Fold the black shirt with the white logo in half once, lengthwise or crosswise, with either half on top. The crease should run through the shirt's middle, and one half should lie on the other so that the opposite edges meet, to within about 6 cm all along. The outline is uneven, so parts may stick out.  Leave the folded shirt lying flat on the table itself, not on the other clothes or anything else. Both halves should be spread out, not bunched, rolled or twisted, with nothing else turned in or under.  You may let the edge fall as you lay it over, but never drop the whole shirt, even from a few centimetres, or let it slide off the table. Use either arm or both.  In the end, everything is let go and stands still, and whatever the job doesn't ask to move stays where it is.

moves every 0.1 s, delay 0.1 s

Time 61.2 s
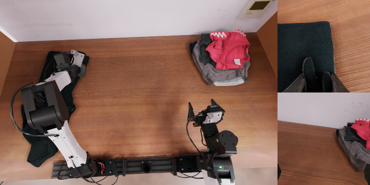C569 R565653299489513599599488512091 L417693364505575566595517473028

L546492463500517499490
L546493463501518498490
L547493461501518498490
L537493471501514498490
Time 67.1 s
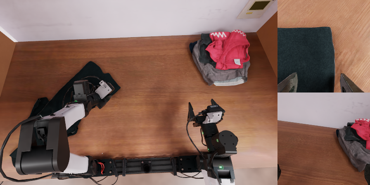C569 R565653299489513599599488512091 L458688323538574555569517430050

L486471519496460499505
L481481524494456498500
L478482531496454499500
L476482536498452499500
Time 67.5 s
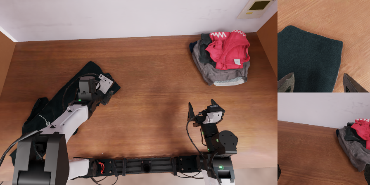C569 R565653299489513599599488512091 L457680328519577562589513456055

L475488537498452500500
L474498536497452500500
L474502535497452500500
L474502535498452501500
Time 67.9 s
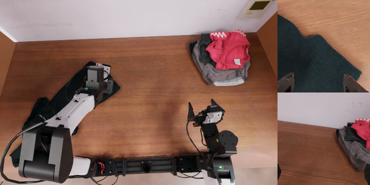C569 R565653299489513599599488512091 L454678338494580560599511495055

L475500536500453501500
L475500536501453502500
L476500535502453502500
L478501534503453502500
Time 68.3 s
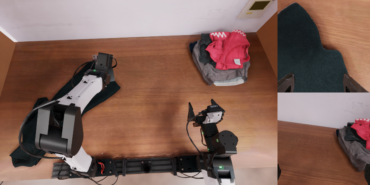C569 R565653299489513599599488512091 L449679347471584546593514534055

L479501534504454503500
L480502534505454503500
L481503534506455504500
L484504525507467504500
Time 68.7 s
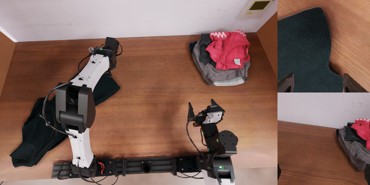C569 R565653299489513599599488512091 L446679355456585528575518564055

L487504517509478504500
L488502506506487504500
L488502504503492505500
L489504503501494505500
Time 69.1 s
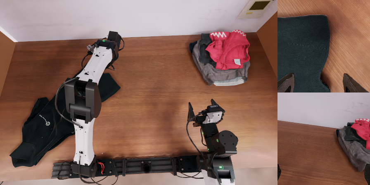C569 R565653299489513599599488512091 L445679359451584524560513579055

L489504503501495506500
L489505503500496506500
L489506503500496506500
L489506503500496505500
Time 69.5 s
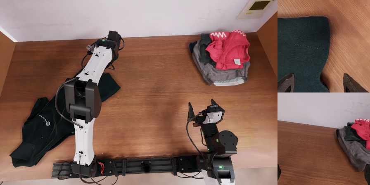C569 R565653299489513599599488512091 L445678359451584524560512579055

L489506503500496505500
L490506503500497505500
L490506503500497505500
L490507502500497505500
L491520499500498505500
L492535496500500505500
L493546487497501506500
L494544484496503506500
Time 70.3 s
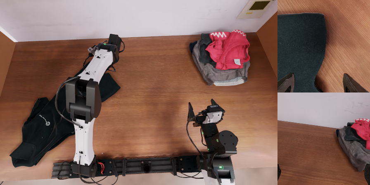C569 R565653299489513599599488512091 L445688359451583526560510579055

L494530490497502506500
L494520493497502506500
L494510498499501505460
L494509496498500505460
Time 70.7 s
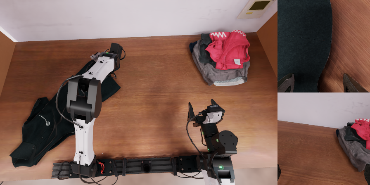C569 R565653299489513599599488512091 L445694358450582527562512578035

L496509495497500503466
L494510493496499503484
L494509493496499503492
L494509493496499503492
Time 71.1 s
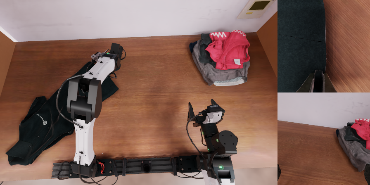C569 R565653299489513599599488512091 L446694358450582528562511578009

L494509493496499503492
L494497493496499504492
L494485493496499504492
L496464496504500498492
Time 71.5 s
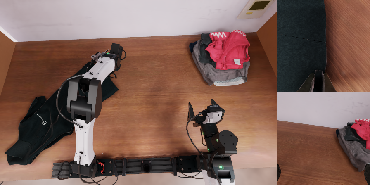C569 R565653299489513599599488512091 L445694356450583524562515577009

L499443503514501492492
L499426503520502488492
L499419504522502486492
L494423502521502486492
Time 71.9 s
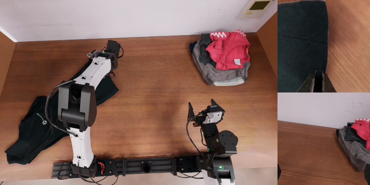C569 R565653299489513599599488512091 L447676356460583539564495576009

L492431499519502485492
L491434498517502485492
L492433498518503485493
L492430499518503485493
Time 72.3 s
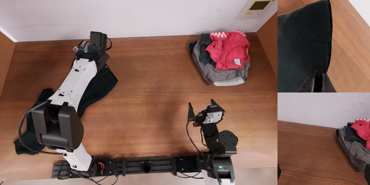C569 R565653299489513599599488512091 L446654355475579556563469571009

L492428498516504486493
L491426496516504486493
L490420497517504486493
L485414493518503487493
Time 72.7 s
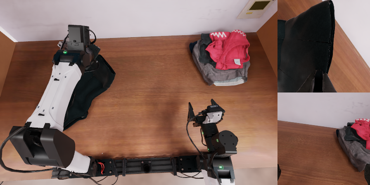C569 R565653299489513599599488512091 L444637353490574566559451564009

L481412488518503489493
L476415482516503490493
L474419479515503491493
L482439487513503495493
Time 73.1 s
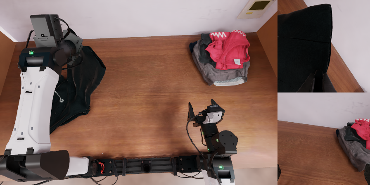C569 R565653299489513599599488512091 L435616347498567574552437558009

L493458495510503498493
L499475499507502500493
L499481500505501500493
L497482500505500501493
